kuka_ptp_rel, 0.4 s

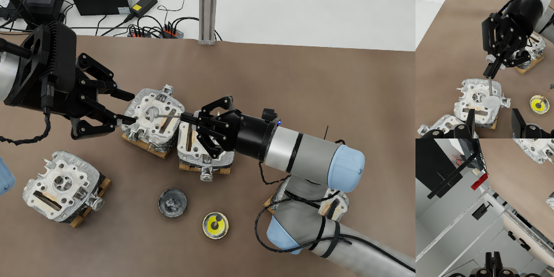R joints 34 -58 95 -5 95 155, 463 7 364, 36 91 -19, -70 13 -70, 6. L joints -52 -120 -122 -113 -129 2, 441 109 429, 18 -65 -74, -98 -16 -10, 45. Camera 210 -29 846, 40 -1 -92, 4 -100 3

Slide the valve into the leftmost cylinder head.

R: GRIP(0.2)
L: PTP_REL {A1 3.59, A2 -1.51, A3 4.30, A4 -3.00, A5 3.58, A6 -0.35}
L: GRIP(44.3)
